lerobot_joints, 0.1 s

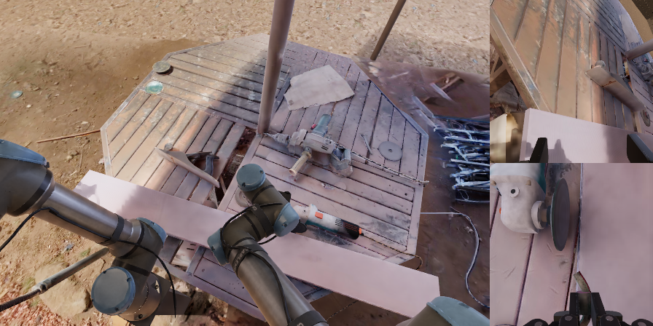R joints -32 -100 -111 -69 81 139, 395 -5 118, 3 -24 -97, -99 -16 1, 14. L joints 7 -116 -85 -115 55 91, 227 801 189, 66 -51 -55, 6 -69 72, 71. Camera 94 -50 1015, 46 21 -86, 41 -91 0
{"right_j1.pos": -31.9, "right_j2.pos": -99.8, "right_j3.pos": -110.5, "right_j4.pos": -69.1, "right_j5.pos": 81.2, "right_j6.pos": 138.8, "right_grip.pos": 16, "left_j1.pos": 7.1, "left_j2.pos": -116.0, "left_j3.pos": -85.2, "left_j4.pos": -114.6, "left_j5.pos": 55.4, "left_j6.pos": 90.7, "left_grip.pos": 81}

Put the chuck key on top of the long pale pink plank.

{"right_j1.pos": -27.3, "right_j2.pos": -95.1, "right_j3.pos": -118.2, "right_j4.pos": -66.8, "right_j5.pos": 82.0, "right_j6.pos": 143.4, "right_grip.pos": 1, "left_j1.pos": 7.1, "left_j2.pos": -116.0, "left_j3.pos": -85.2, "left_j4.pos": -114.6, "left_j5.pos": 55.4, "left_j6.pos": 90.7, "left_grip.pos": 81}
